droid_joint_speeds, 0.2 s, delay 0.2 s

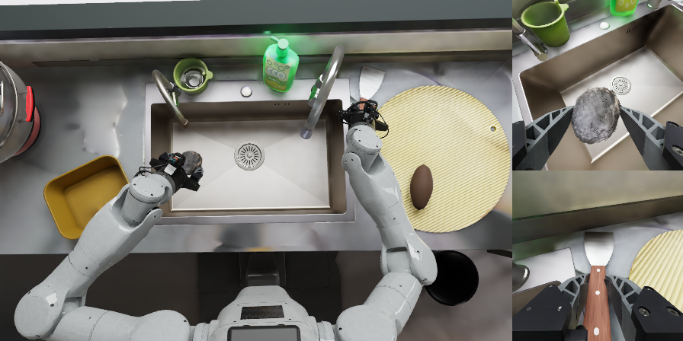R joints -61 -51 60 -92 85 36 -60, 578 -317 202, 67 -25 -70, -35 -94 0, 25. L joints 50 -15 -40 -123 -93 56 21, 411 208 250, 43 -26 -86, -53 -85 -1, 64. Camera 303 -2 1316, 8 1 -100, -2 -100 -1

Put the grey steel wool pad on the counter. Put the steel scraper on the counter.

[-0.06, 0.07, 0.08, -0.26, 0.18, 0.06, -0.23, 0.36, -0.05, 0.08, -0.03, 0.40, 0.29, -0.01, -0.49, 0.70]
